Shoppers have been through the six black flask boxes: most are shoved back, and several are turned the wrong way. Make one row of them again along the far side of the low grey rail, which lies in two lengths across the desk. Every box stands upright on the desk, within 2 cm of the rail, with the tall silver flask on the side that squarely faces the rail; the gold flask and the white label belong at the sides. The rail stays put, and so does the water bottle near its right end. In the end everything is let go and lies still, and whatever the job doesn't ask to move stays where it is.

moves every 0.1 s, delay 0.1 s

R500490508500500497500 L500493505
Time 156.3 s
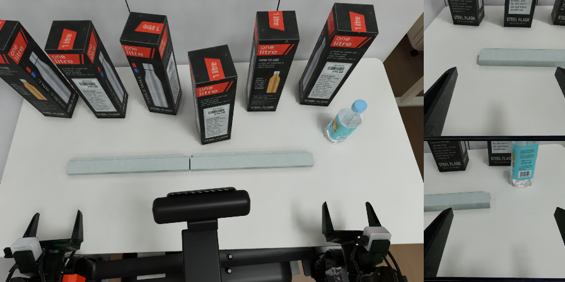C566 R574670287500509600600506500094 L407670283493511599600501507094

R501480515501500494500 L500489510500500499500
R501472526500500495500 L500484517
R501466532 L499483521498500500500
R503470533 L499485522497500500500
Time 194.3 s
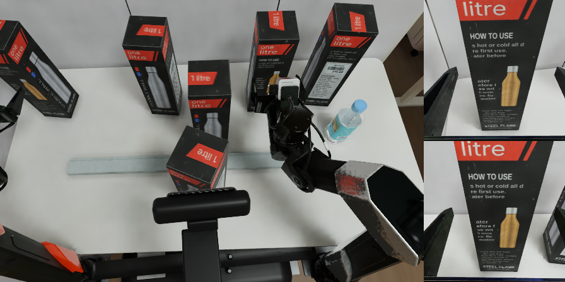C566 R535642356499505600600499501094 L373641353512505599599501488093

R500500504 L502501507
R500500503 L503501504
L502500501
hold
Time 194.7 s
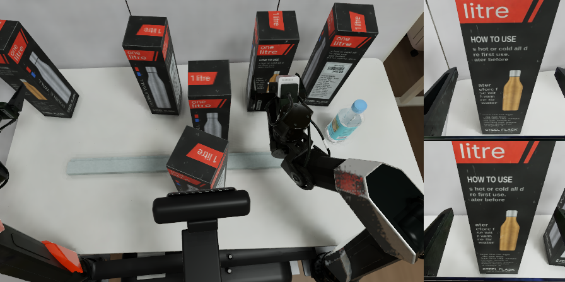C566 R534642357499505600600499501094 L373641355511505599599500489093

hold
R500501506500501500500 L501500505
R500501510 L502500509
R500501512 L503501512
R501500513 L503502512
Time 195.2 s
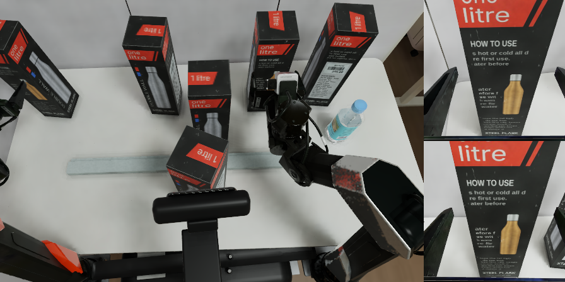C566 R534642360500505600600499500094 L373641357510504599599501490093

R501500511 L503502511
R501500509 L502502510
R501500509 L502501510
R501500509 L502501510
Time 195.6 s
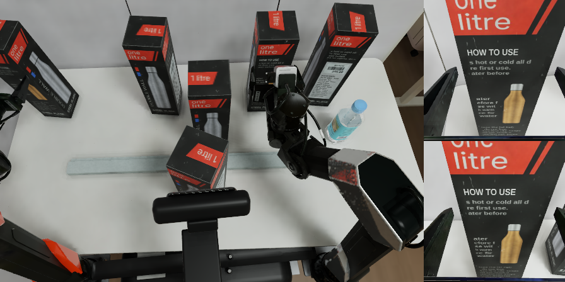C566 R534642364500505600600499500094 L374641361511505599599500489093

R502501515 L504501516
R502501522 L505502522
R503501525 L506503525
R502500523 L506504523
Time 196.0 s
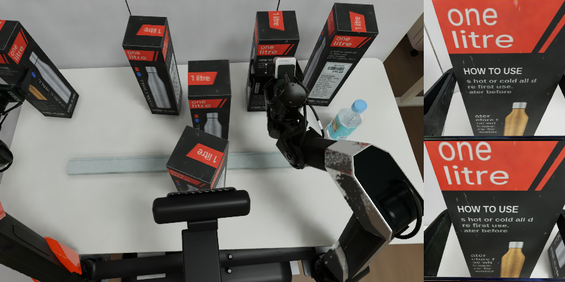C566 R535642371500505600600499500094 L374640368510504599599500490094

R501500516 L504504517
R500500510 L502504511
R500500506 L501503508
R500500503500501500480 L500502504499501500481
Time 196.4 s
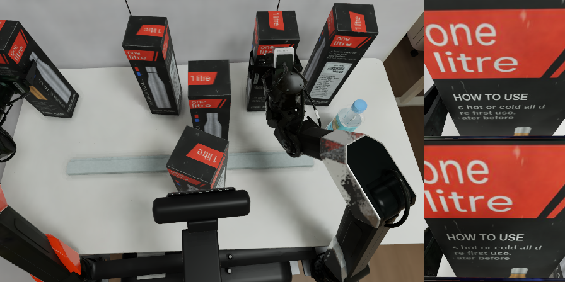C566 R534642376500505600600499500094 L375641373511505599599500489094

R500500502500501500480 L501501502500501500481
R500500501500500500485 L500501501500500500485
R500500500500500500485 L500501500500500500485
R500501500500501500485 L500502500500501500485
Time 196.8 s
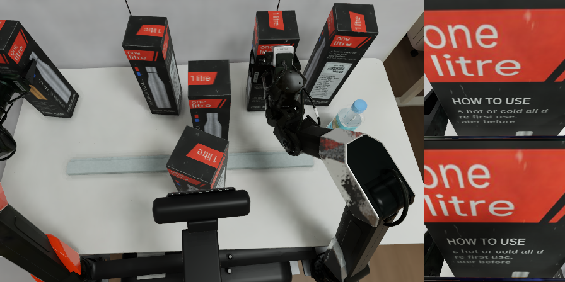C566 R534642376500505600600499500090 L375641373511505599599500489090

R500489500 L500490500
R500479500 L500479500
R501480500 L500480499
R502484499 L501484498
R501484498504500502490 L501486498503500501490
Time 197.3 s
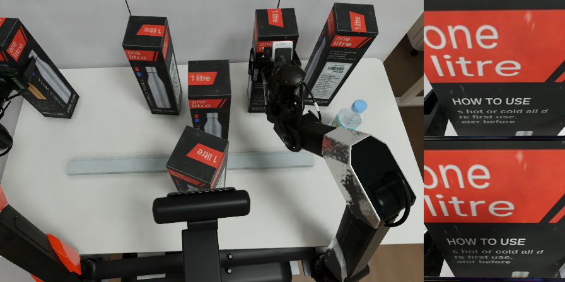C566 R534641377501510600600498499090 L375641374512509599599498489090

R501484498504500502490 L501486498503500501490
R501485498504500502490 L501486498504500501490
R500484498504500502490 L501486498504500502490
R500485499504500502490 L501486498504500502490
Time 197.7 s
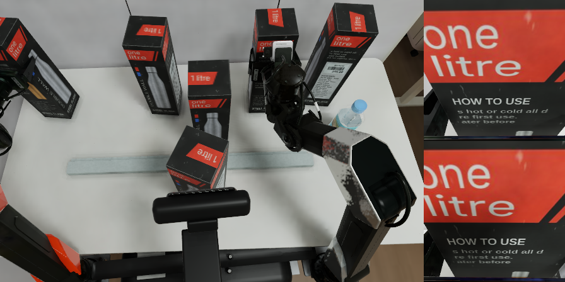C566 R534640377501509600600498499090 L375640374512509599599498489090

R501488499503500502490 L501488498503500501490
R501494499 L500490499503500501490
R500498500 L500494500
hold
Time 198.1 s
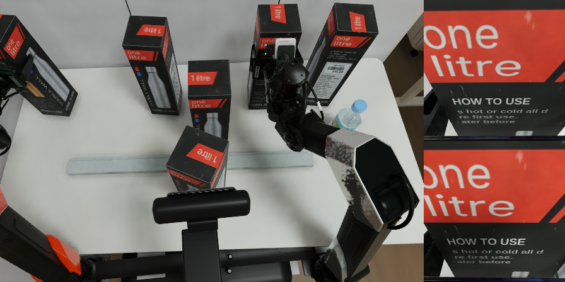C566 R535638376501507600600499499090 L375637374512506599599499488090

hold
hold
R501500495501502500490 L501500498500501500490
R503500491500505500490 L502501496500503500490
R507501485499509499490 L503501493500505500490
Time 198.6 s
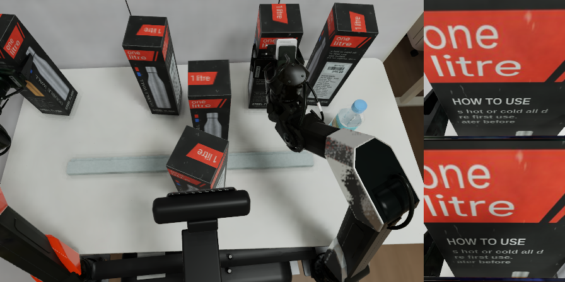C566 R536637375505506600600499495090 L376637373514506599599499486090

R507501481500510499490 L504502491500506500490
R510501479500513500490 L505502490500508500490
R512501479499515500490 L506503489499509500490
R512503479499515499490 L506504489499509500490
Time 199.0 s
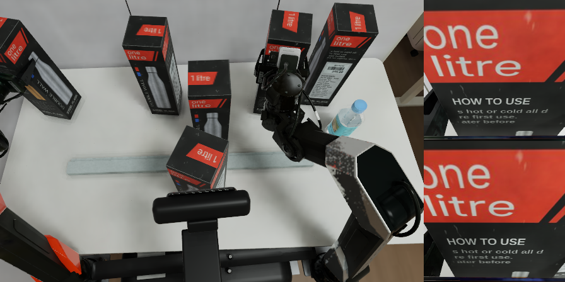C566 R542637368525506597597499475090 L379637370526506596597499474089

R512505480499514499490 L507505489499509500490
R511507481499513500490 L507505490500508500490
R510508483499512499490 L505504492500507500490
R505506489499507499490 L503504495499504500490
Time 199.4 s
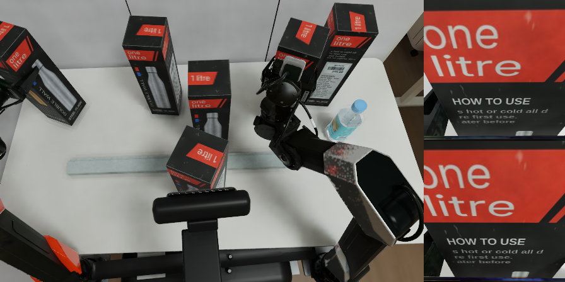C566 R548637361544505589590501455090 L383638366538505592593500462089

R504506491498506499490 L502504496499503500490
R505506491498506499490 L503505495499504499490
R505506492498505499490 L502505496499504499490
R502508496498502499490 L500507498
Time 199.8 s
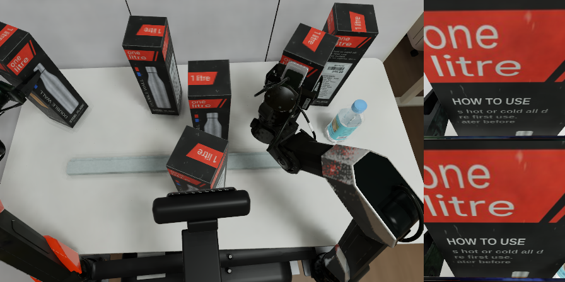C566 R550638358552505585586500448090 L384638365543505590590500457089

R500510498 L499510500
R499512499 L499514500
R499514500 L498516501
R498514500497500498490 L498515501
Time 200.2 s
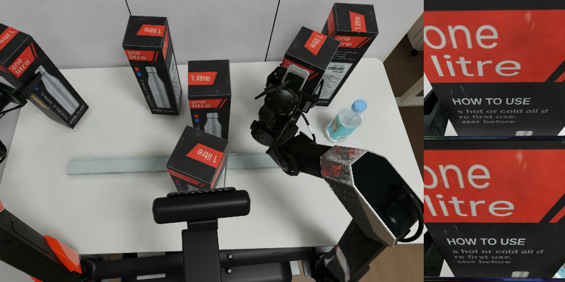C566 R550640357552505585585501448090 L385640364543504590590501457089

R498510500497500498514 L499511501498500499514
R499507500498500498506 L499508501498500499506
R499505500 L499506500
R498512500495500497500 L499512500496499498500
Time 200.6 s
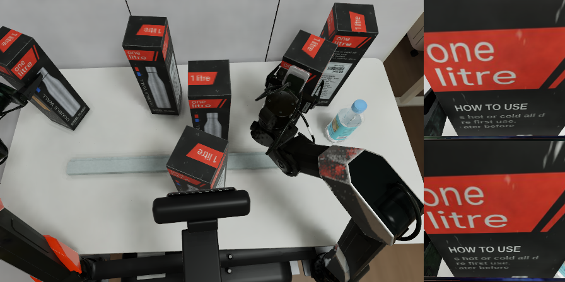C566 R551639357552503585585504448094 L385638364543503590590504457093

R498514500494500496500 L499515501495499498500
R498514501495500496500 L499512501496500498500
R499510501497500498500 L499509501497500498500
R499508500497500498500 L499505500
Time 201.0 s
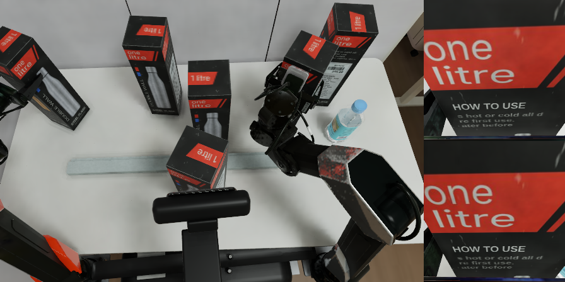C566 R550640357553504585585502447094 L384640364543504590590502457093

R500503500 L499504501
L500502500
hold
hold
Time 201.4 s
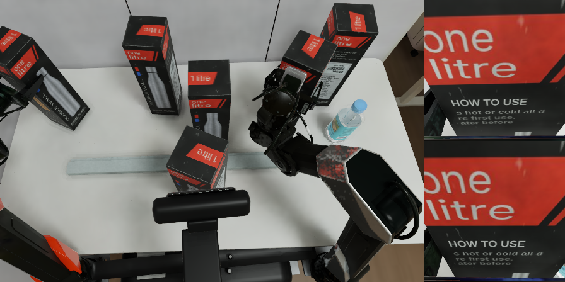C566 R550641357553505585585500447094 L384641364543504590590501457093

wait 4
R497500497 L498500501
R494501494 L497500501
R492500492 L495500497
R493500491 L495501492
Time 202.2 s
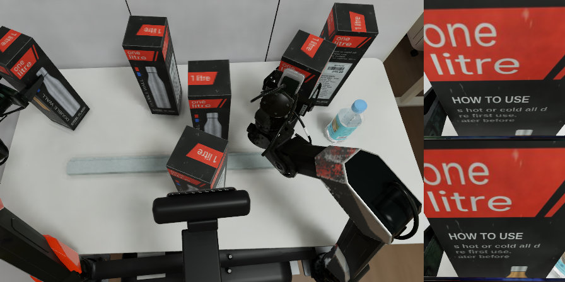C566 R549642356553505585585499447094 L384641364543505590590500457093

R494499491 L494499489
R494499490 L494498488
R494498490 L493496488
R494499491 L493496488
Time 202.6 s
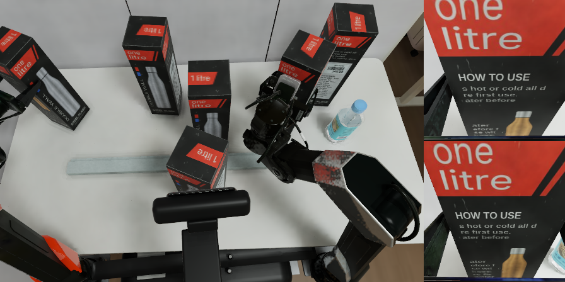C566 R546642352553505585585499447094 L382642360543506590590499457093

R494498491 L493497488
R494499491 L494497488
R494498491 L494496488
R494499491 L493496487
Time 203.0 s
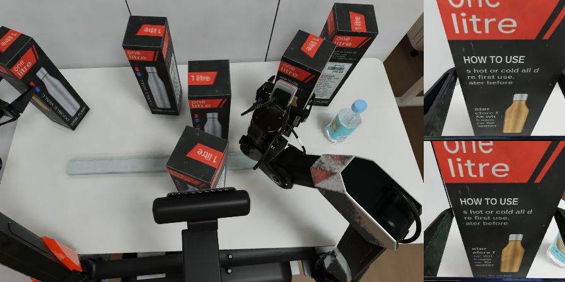C566 R544642349553505585585499447094 L380642356543506590590499457093

R493498489 L493496487
R493499489 L493497487
R498499491501495501500 L499497490501496501500
R504499493501492501500 L505497493501493501500
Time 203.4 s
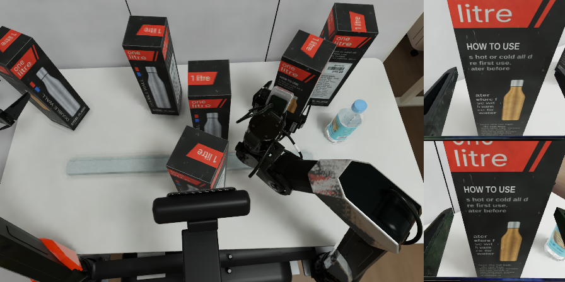C566 R542642345551505586586499449094 L378643352541506591591499459093

R510498493500489501500 L511495494501490501500
R512498494500487501500 L515494495501488501500
R515498494500485500500 L518493495502487502500
R516498494501484500500 L520493494502486502500
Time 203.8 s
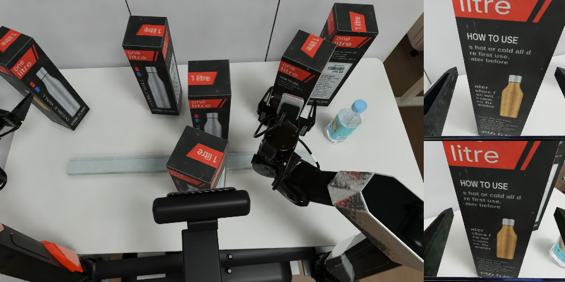C566 R545642343532506594595500468094 L379643351522507597598498478093

R517499494501484500500 L521493495502486502500
R517499496500484500500 L522492496502486502500
R518498497500485500500 L522492497502487501500
R518498498501486501500 L522493498502488501500
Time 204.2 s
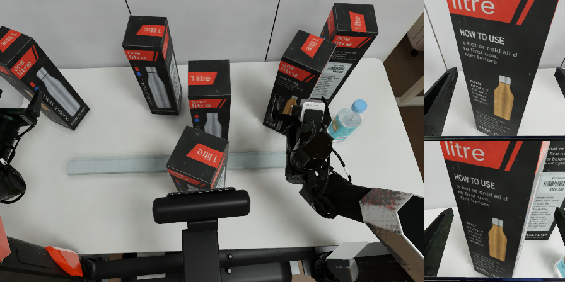C566 R549642342507505600600499493094 L383643350497506600600499503093

R516499498501486501500 L521495499501488501500
R515500499500487500500 L520496500501488501500
R515499500500487500500 L520496502501488501500
R515499501500488500500 L520497503501488500500
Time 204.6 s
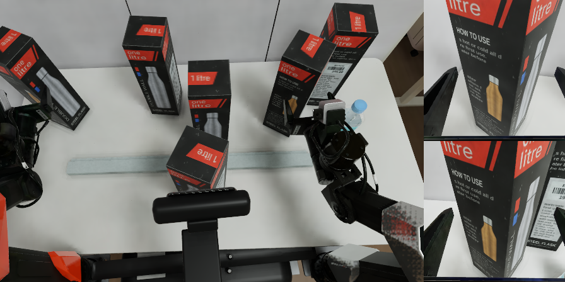C566 R552642342483505598599500517094 L387642350474505596596500526093

R516499502500488500500 L521498504501488500500
R515499502500488500500 L520499506500487500500
R516499503501488500500 L520499508500487500500
R514499504501487500500 L520501510500486500500
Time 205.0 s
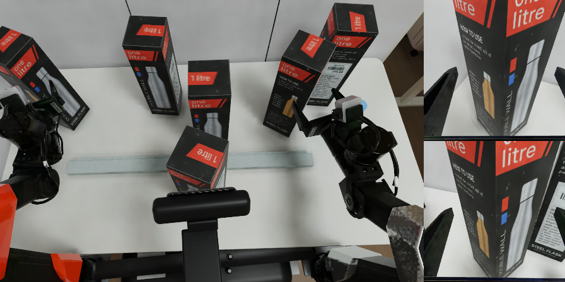C566 R556642342463506593593500537094 L391641350451504587587500549093

R515500507500487500500 L519503511499485500500
R515499508500486500500 L519504512499485500500
R515499509501484500500 L517504513499485500500
R515499509501483500500 L516505513499485500500
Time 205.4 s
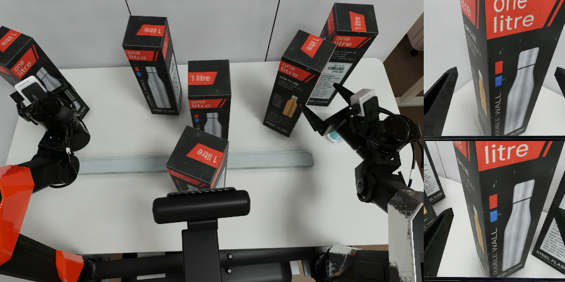C566 R559642344441505581581501559094 L394640352430504572572499570093

R514500510500483499500 L515506514499484500500
R512499510500482499500 L514506514499484500500
R508499507500490500500 L511506511498491500500
R507500507500491500500 L508506511498492501500
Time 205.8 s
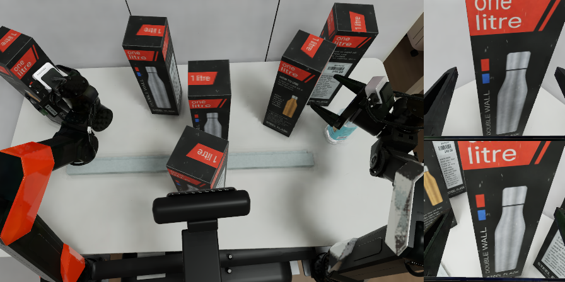C566 R562642348425506566566500575094 L397641356417505556556499583094

R504498505501486500500 L505503508499487501500
R506499507501489500500 L506503509500490500500
R502501505500495500500 L503504508499496500500
R496499501500497500500 L498503504
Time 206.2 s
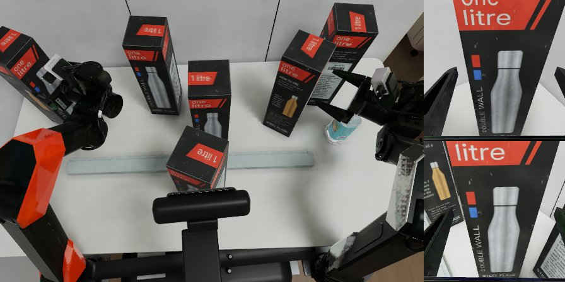C566 R563643349416505555555501584094 L398641358410505544544500590094

R493498499501497500500 L494501501500498500500
R494499499 L494500500
R496499499 L496500501
R498499500
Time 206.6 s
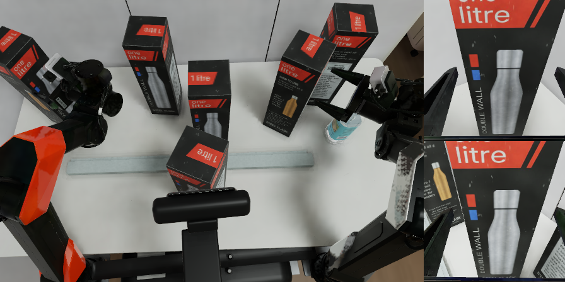C566 R562642349416505553554500584094 L397642358410505543543501590094

hold
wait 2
R497500501500498500500 L498499502
R496499503 L496499503
R495499505 L494500503
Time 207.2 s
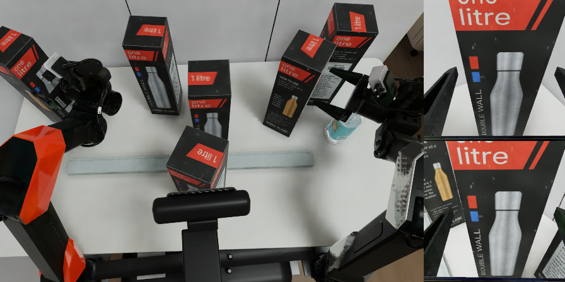C566 R561642350415505552552501585094 L396641359410505543543500590094

R495499505 L494500503
R495500505 L493500504
R495500504 L492500505
R491500506 L488500506
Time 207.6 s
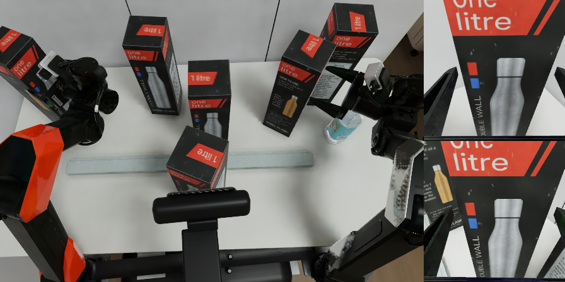C566 R559642351414505551552501586094 L393641360410505543543500590094

R487499508 L485500507
R485499509 L482500507
R486499509 L482500508
R486500509 L484500507
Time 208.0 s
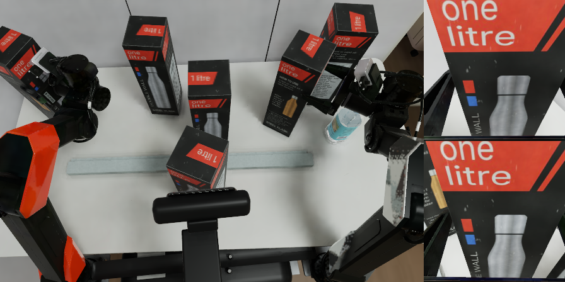C566 R553642354415505552552501586094 L387641362410505543543500590094

R486500509 L487500506
R490500507 L491500505
R494499505 L494500504
R498499503501500499480 L498500502500499500481
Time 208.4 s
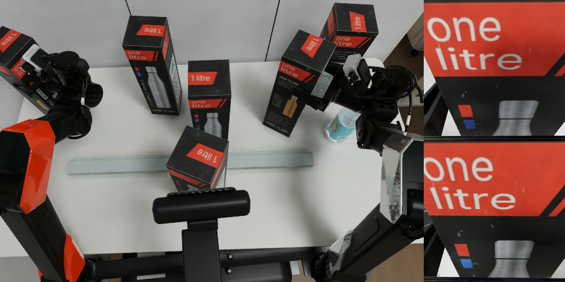C566 R549642357414505551551501586094 L384641364410505542542500591094

R499500502501500499480 L499500501500499500481
R500500501500500500487 L500500501500500500487
R500500501500500500487 L500500500500500500487
R500500501500500500487 L500500500500500500487
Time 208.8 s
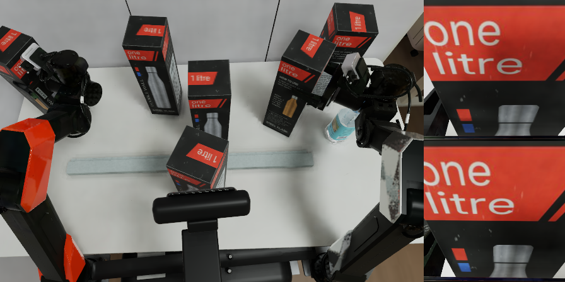C566 R549642357414505551551500586088 L383641364409505542542500591088

R500489501 L500489500
R500478500 L500478500
R500480499 L500481500
R500483498504500499490 L500485498503500500490
R500487498505500499490 L500486497505500499490
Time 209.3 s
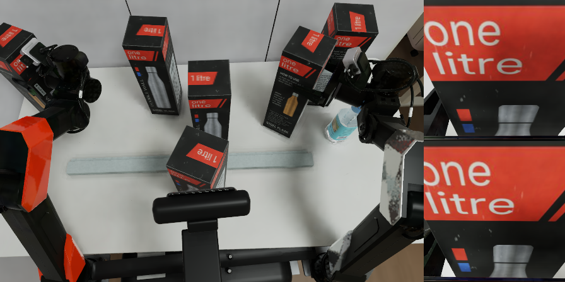C566 R549640358415507551552505585088 L384640366409507542542505590088

R500489498505500499490 L500487497505500499490
R500488498505500499490 L500487497504500499490
R500489498504500499490 L500487497505500499490
R500491498504500499490 L500489498504500500490
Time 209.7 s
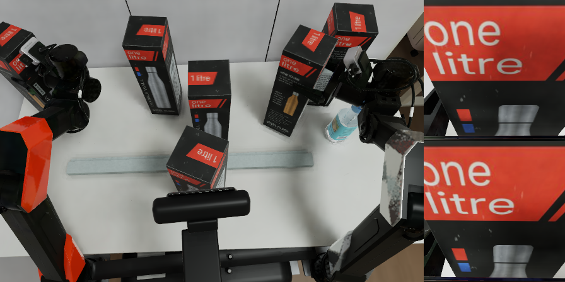C566 R549638358415507552552503586088 L384638365410506542542503591088

R500494499 L500494499
R500498500
hold
hold
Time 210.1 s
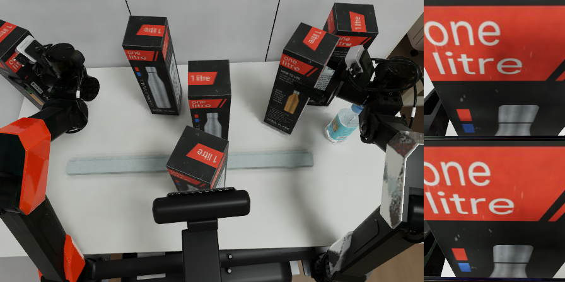C566 R549637357415506552552501586088 L383637365410505542542501591088

hold
R496499497500502500490 L501500495500503500490
R491499494500505500490 L502500491500506500490
R485500491500509500490 L503498487500510500490
R482500489500511501490 L504495485501513499490
R480500488499513501490 L505494482502515499490
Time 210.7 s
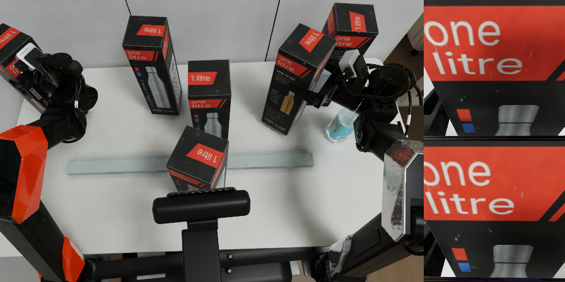C566 R546637356422506563563500578088 L385639362416507553554503584088

R479500489500514500490 L505492481502516499490
R479499489500514500490 L504492481502517499490
R480498489500513501490 L503491481503517500490
R481498490501513501490 L502491480503516500490
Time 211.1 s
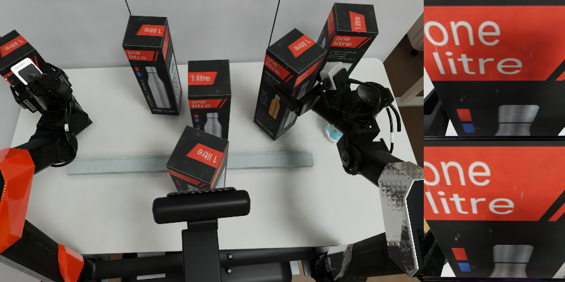C566 R540638353439508579579500561088 L389639357432508573573503568088

R481498491501513501490 L502491480503516499490
R482498490501512501490 L502491481503516499490
R481497490501512501490 L502489481504515499490
R482496490501512501490 L501490481504515500490
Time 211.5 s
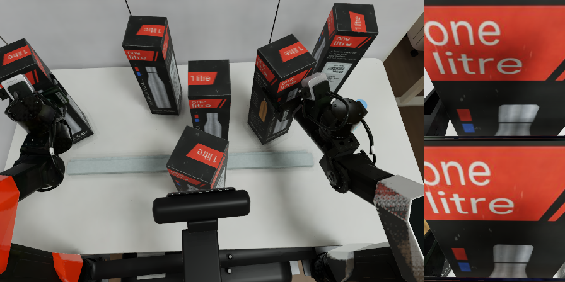C566 R535638350458508591591499542088 L392640351452509587588502548088

R482496490502512501490 L502491481503515500490
R484498490502513501490 L502492481503516500490
R484501490501514501490 L503494482503517500490
R484504490500513501490 L501495483503515500490
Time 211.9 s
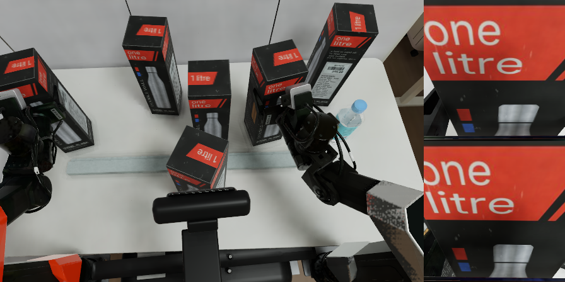C566 R531638347480506598598499521088 L396640345477509597597500523088

R484504490500511501490 L501494484503513500490
R488500494501506501490 L498493490504507500490
R492499495501506501490 L500493492503506500490
R497500496501509501490 L504495494503508500490
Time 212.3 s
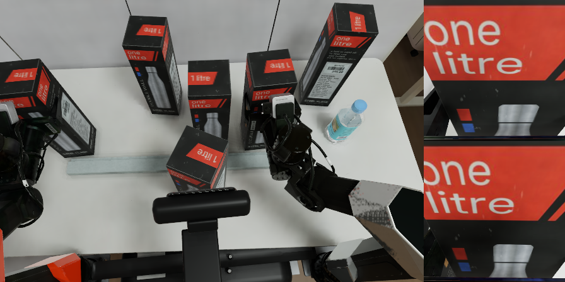C566 R528639344493506600600499507088 L397640341492508599600499509088

R496501497500505501490 L503496495502507500490
R495504498 L498499498
R498505499 L498501500
R499508500 L499504501
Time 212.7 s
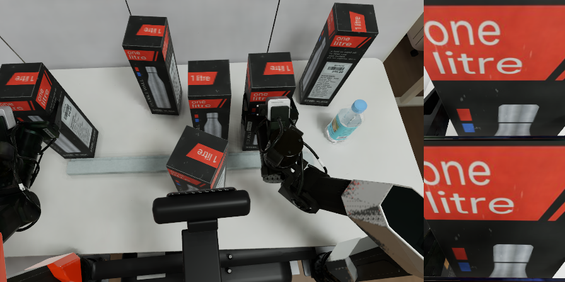C566 R528640343498506600600499502088 L398641339497508600600499503088

R499510500 L500506502
R499509500 L500506502
R499505500500501500514 L500505502500500500514
R499504500500500500507 L500504502499500500507
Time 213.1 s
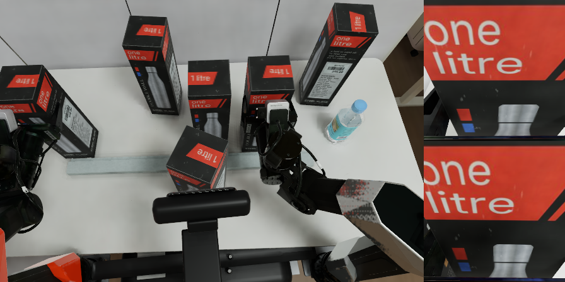C566 R528641343498505600600500502089 L398641339497505600600500503089

R499504500499500499505 L500505502499500500505
R498510500497499497500 L500509502
R498511500497500497500 L500511502496500499500
R498511500497500497500 L500509502497501500500
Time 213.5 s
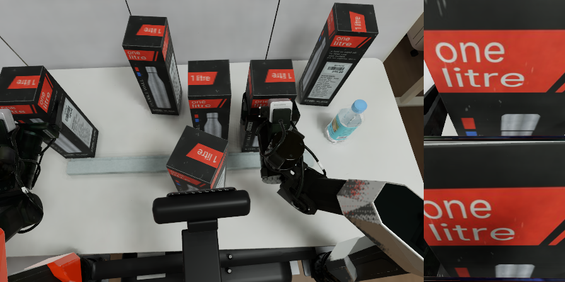C566 R528639343498503600600502501094 L398639339497503600600500503093

R498509500498499498500 L500506501
R499506500 L500504501
R499505500 L500503500
R499503500
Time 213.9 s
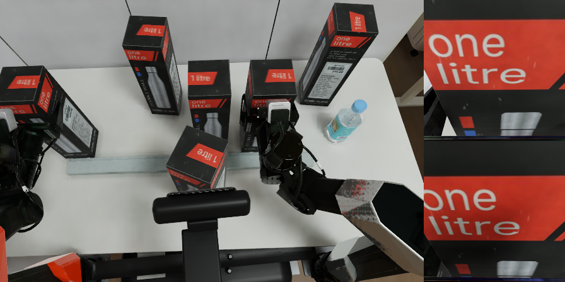C566 R528640343498504600600501502094 L398641340498504600600500502093

R499502500
R500501500
hold
R502501500 L500500494
R505500500 L501500488500499500500
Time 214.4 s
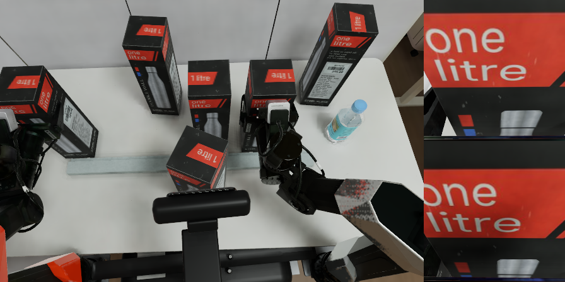C566 R528641343498504600600501502094 L398642339498505600600500502093

R504499497 L500499483
R501498493 L501495481
R500498491 L500494481
R501497491 L500494481
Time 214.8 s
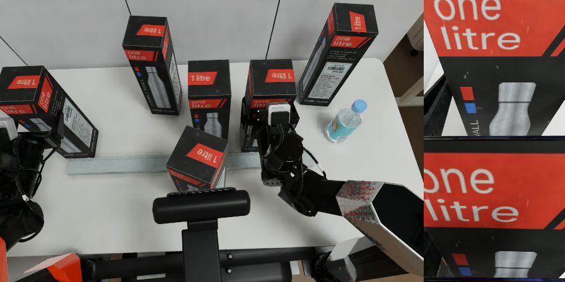C566 R528642341497505600600500503094 L399643334497506600600500503093

R502497491 L499495481
R502497490 L499495481
R501497490 L499495481
R501497490 L500494482
